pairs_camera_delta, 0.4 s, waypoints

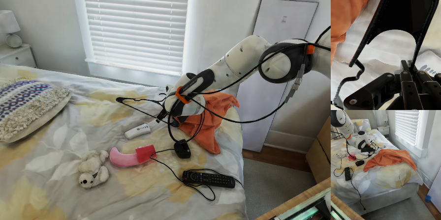R -36 55 1105, -45 57 69, -49 48 -72, 6. Camera 710, 3 -82 -58

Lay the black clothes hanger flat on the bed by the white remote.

position x=-7 y=+38 z=+29 rotation rx=+1.6 ry=-1.7 rz=-2.1 grip=-6
